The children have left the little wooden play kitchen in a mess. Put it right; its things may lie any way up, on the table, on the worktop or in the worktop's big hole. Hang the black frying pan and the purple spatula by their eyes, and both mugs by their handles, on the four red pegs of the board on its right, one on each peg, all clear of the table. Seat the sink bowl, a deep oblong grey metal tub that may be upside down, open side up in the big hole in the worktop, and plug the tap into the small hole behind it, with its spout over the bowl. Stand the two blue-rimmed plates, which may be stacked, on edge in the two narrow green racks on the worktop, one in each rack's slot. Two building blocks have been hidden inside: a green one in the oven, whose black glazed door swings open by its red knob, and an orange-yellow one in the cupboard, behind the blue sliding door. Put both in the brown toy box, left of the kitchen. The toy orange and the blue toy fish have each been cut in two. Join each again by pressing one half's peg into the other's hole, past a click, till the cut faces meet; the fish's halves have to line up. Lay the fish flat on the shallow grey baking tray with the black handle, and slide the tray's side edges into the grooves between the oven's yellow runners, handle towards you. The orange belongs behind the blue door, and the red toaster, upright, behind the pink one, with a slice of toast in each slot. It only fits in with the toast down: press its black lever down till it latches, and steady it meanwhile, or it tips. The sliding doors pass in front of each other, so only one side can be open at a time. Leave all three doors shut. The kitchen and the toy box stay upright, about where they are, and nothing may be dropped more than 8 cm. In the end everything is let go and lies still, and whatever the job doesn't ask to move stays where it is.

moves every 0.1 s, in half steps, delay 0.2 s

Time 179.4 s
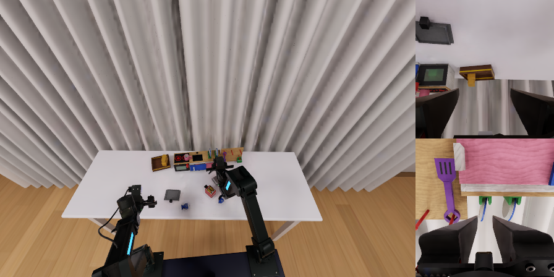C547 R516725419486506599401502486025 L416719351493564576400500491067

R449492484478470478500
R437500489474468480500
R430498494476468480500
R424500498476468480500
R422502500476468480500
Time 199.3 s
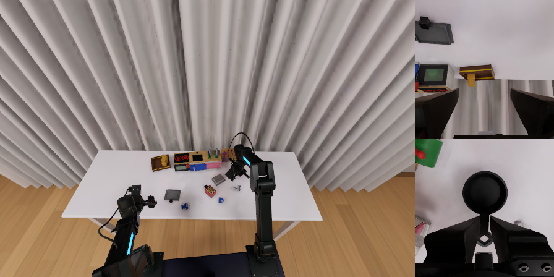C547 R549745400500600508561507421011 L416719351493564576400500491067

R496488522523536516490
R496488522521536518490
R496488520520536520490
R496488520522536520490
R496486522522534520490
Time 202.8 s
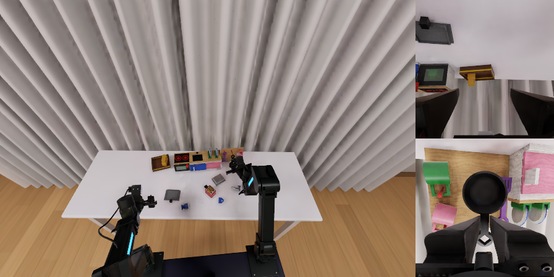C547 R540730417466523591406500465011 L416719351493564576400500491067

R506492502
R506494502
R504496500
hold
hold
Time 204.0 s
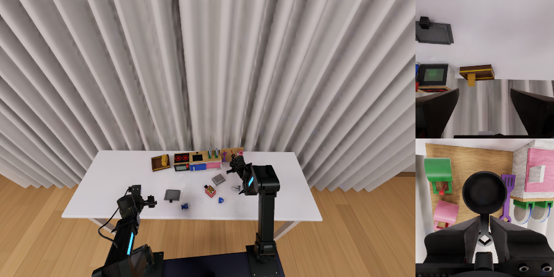C547 R541729418466520592406501465011 L416719351493564576400500491067

R496508520
R497506512
R497506510
R497508512
R495506514
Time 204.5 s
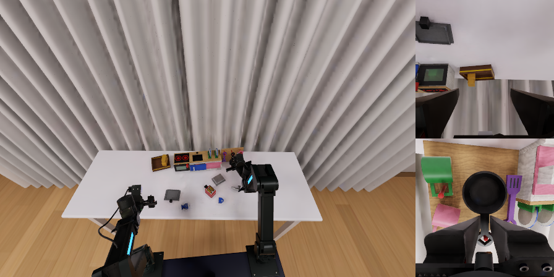C547 R541729422466520592406501465012 L416719351493564576400500491067

R495510512
R495512512
R495514510
R496508504
R496504502
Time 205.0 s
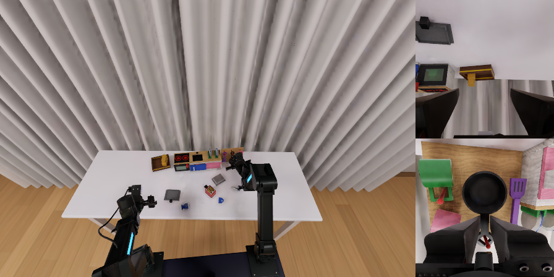C547 R541731425466520592406501465012 L416719351493564576400500491067

R496502500
hold
R496504500
R496504500
hold
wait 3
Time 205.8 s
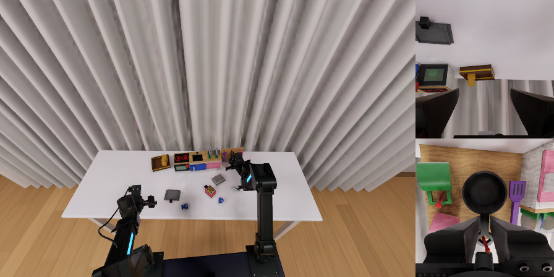C547 R540732426466520592406501465012 L416719351493564576400500491067

R500500500500502502514 L513498507495494486515
R500500500500502502514 L525496514492488473515
R500498500500500500512 L531498517489482465508
L531502515487480461500
R507496485 L531500517487480461500
R512494471 L533500517487480461500
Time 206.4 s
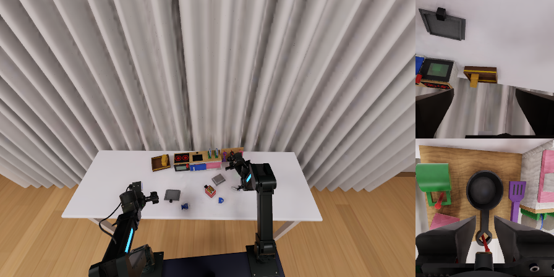C547 R540732426466520592406500466024 L420718353499568573402515484081

R517488463 L535498517487482461500
R515484463 L535498515487482461500
R505488462491496493540 L535498515487482461500
R497494464477494486540 L535498515487482461500
R485506463467490483536 L535498517487482461500
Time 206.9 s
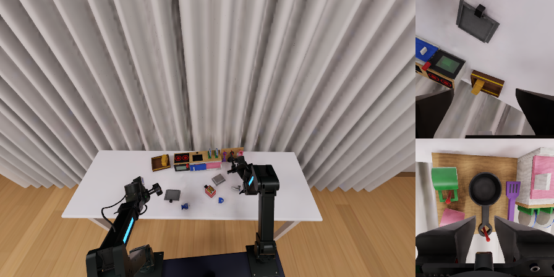C547 R543731418467523592406500466031 L427717358510574567414540469081

R479520458463490481517 L535498517487482461500
R473530458461490481507 L535498517487482461500
R471528462461492481500 L535498517487482461500
R469528463461492481500 L535496517489482461500
R467528463463492481500 L535496517489482463500
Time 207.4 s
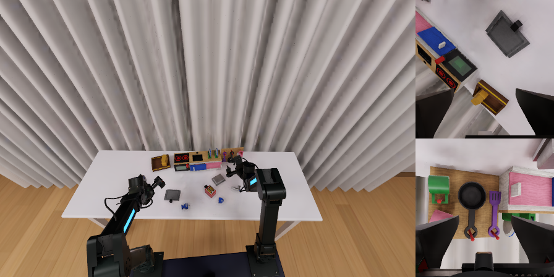C547 R539732410466548581408502460074 L435716362524575562434559454081

R463530463463492481500 L535494519489482463500
R463530465463492481500 L534494521489482463500
R461528465463492481500 L534494521489482461500
R463528465463494481500 L533494519489482463500
R478522472475496488500 L521494512492488475500
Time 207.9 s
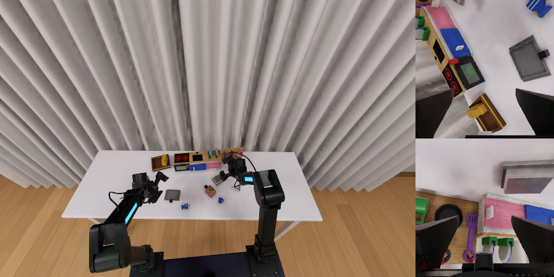C547 R530738403470573562412503453074 L442715367537571560461570441081

R484520475477496490500 L519494512494490479500
R484516479477498490500 L519496514494490477500
R478514478477496490500 L519496514494490477500
R485510481485498493500 L513498509495494486500
R491510485487498493500 L511498507495494488500
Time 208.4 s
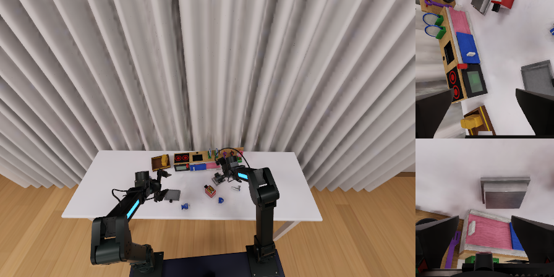C547 R524742398476586545414502449074 L448715370546566559482572433081

R491508487489498493500 L511498507495494488500
R489506487486498495500 L511498507495494488500
R489506485486498495500 L511498507497496488500
R491506485486498495500 L511498507497494488500
R489508485486498495500 L511498507497494488500
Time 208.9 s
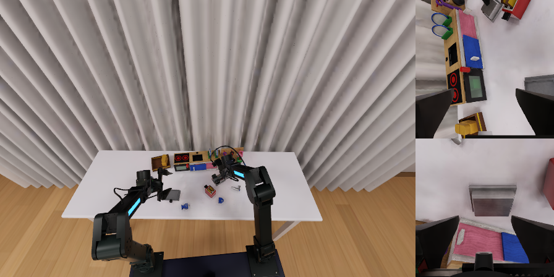C547 R521744395480591535415501447074 L450714371550564559493571430081

R493506489490498495500 L508500503497496492500
R498502494 L504504498
L502504498
L502504498
L502504498
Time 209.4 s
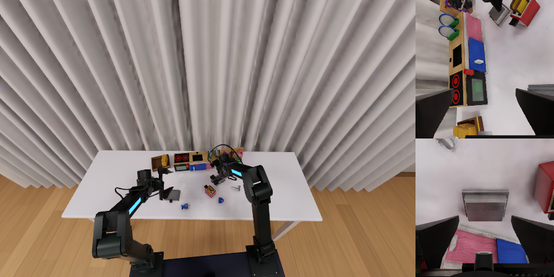C547 R520746393482594529416500446074 L452713373552561560499570429081

L502504498
L500504498
hold
hold
hold
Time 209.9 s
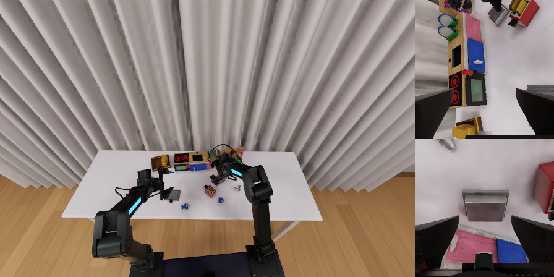C547 R520745393482594528416500446074 L452714373552561560499570429081

hold
R496512504
R493526507
R491534509
R489534511
R489522509
R491512507
R494504506504498500496
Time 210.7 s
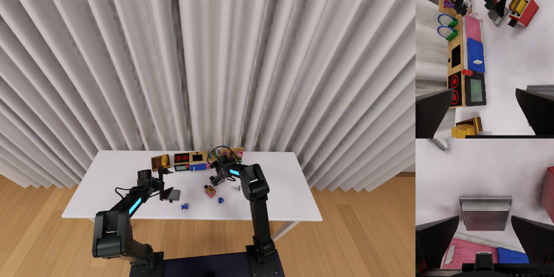C547 R519751394482595527416500446074 L452714372552561559499570429081

R496502504
hold
hold
hold
hold
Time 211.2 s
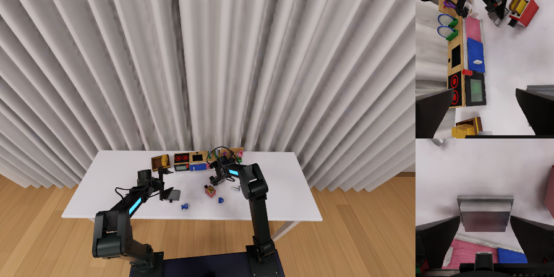C547 R518753395482594529416500446071 L452714372552561559499570428081

R500500498500500500479
R500500500500500500479
R500500500500500500487
R500500500500500500487
R500500500500500500487
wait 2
R500482500
R500464500
R500450500
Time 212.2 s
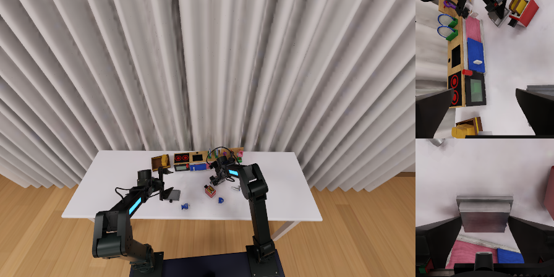C547 R518753395482594529416501446064 L452714372552561559499570429081

R498446504
R498466502
R498486500
R500496500
R500496500
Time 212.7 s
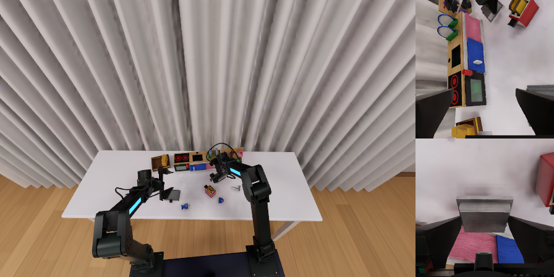C547 R518745395482594529416501446064 L452714372552561559499570429081

R500496502
R500496502
R498496502
R500496502
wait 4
R494494498493506507490 L528510506
R488490495487512517490 L555520514
R486490495482514521490 L567520519
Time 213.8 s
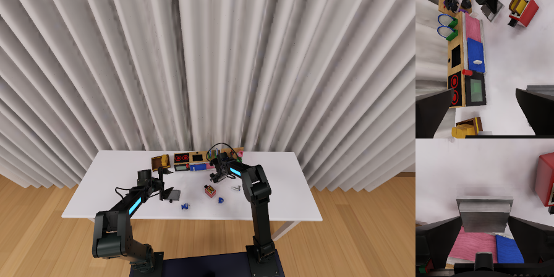C547 R518744395482594528416500446064 L453714372552561559499570429081

R483490489476516524490 L537510515
R475488484472518528490 L509500509
R468486479470520530490 L498498506
R466484479469522532490
R462484477469522532490
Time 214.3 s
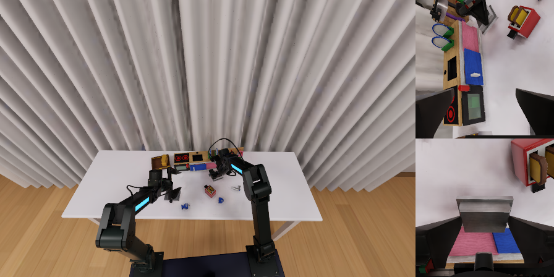C547 R514740394469593518412479458064 L462717374553561559498570428081

R460482479469522532490
R456482478471522532490
R454480478471522532490
R450480478469520532490
R446478478469520532490
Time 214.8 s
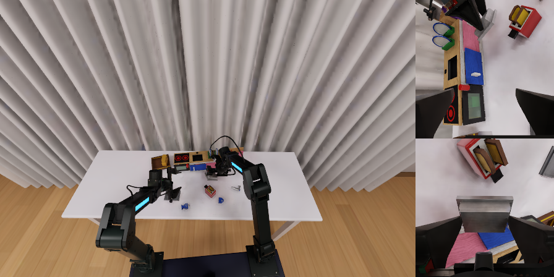C547 R505735390450586507415452481064 L462717375553561559499570428081

R446478478471520532490
R446478478471520532490
R445476480471520534490
R445472482471520534490
R445472482473520534490
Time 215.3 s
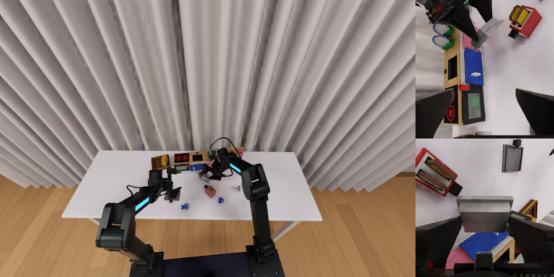C547 R494731386432573500427432507064 L462717375553561559499570428081

R447474482473520534490
R447474484473520534490
R449474486473520534490
R451474486473520534490
R455476488473520534490
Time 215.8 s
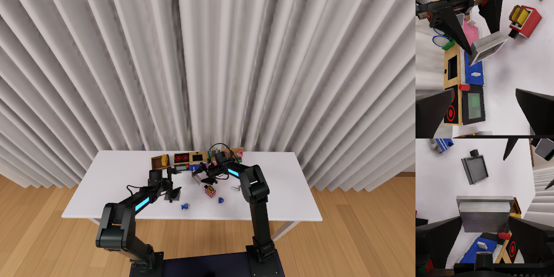C547 R483726382416555500448421534064 L462717375553561559499570428081

R470482494482512523490
R474482494484512521490
R475488492482512523490
R475490490484510521490
R478488494486510521490
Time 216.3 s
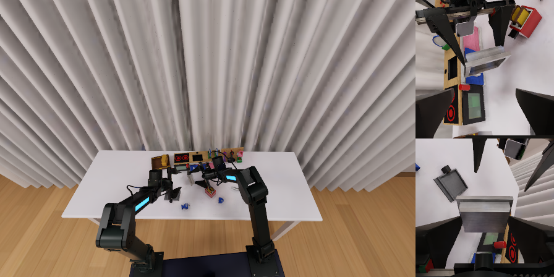C547 R476723380408540504468420551064 L462717375553561559499570428081

R482492495484510519490
R482494495484510519490
R486496495489508515490
R488498497487512517490
R486500497482516521490
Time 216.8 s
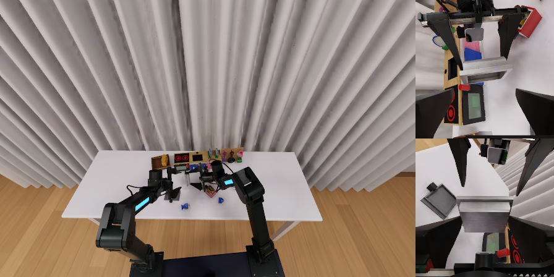C547 R470721378404526509486425564064 L462717375553561559499570428081

R488500497484514519490
R492496499493508513490
R498494502500502506490
hold
hold
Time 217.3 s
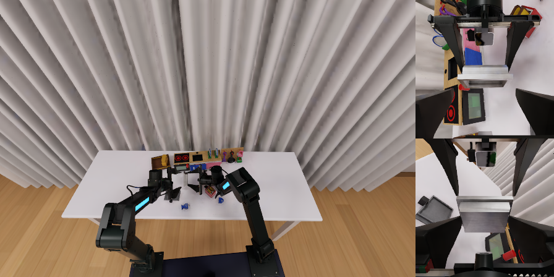C547 R468721378403516515500431572064 L462717375553561559499570428081

hold
L506508506
L509514513
L509512513
L509508513500502498500
L507506511
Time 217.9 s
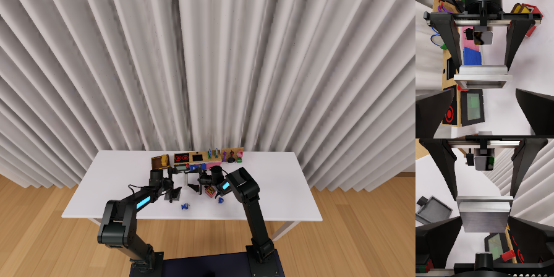C547 R468721378402516516500430572064 L463719376552562559499570428081

L509508511
L509508509
L507506507
L506504504
L506504504
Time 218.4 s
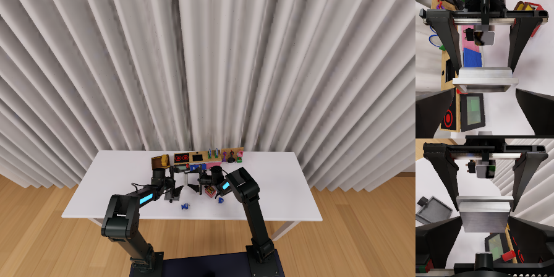C547 R468721378402515515500430572064 L465721379553561558499570428081

L504504504
hold
L500500500500500498478
L500500498500502498478
L502500500500502498487
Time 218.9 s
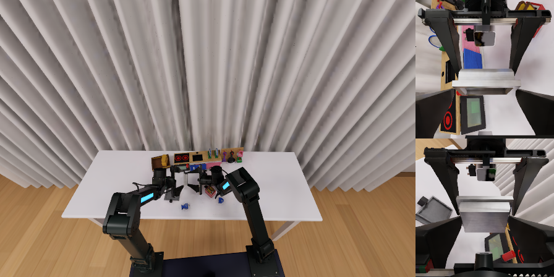C547 R468721378402515515500430571064 L465722380553561558499570428077

L502500500500502500487
L502500500500502500487
hold
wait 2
R500500500498500500514
R500500500500500500512
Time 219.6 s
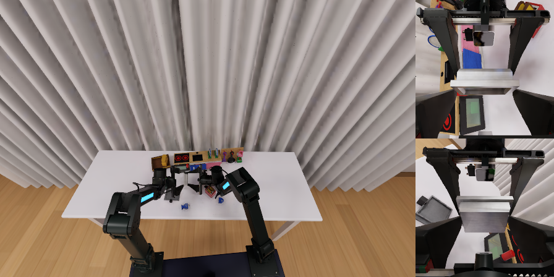C547 R468721378402515516500430571064 L465722380554561558499569428074

R500502500500500500508
hold
R516500499
R532496497
R542492497
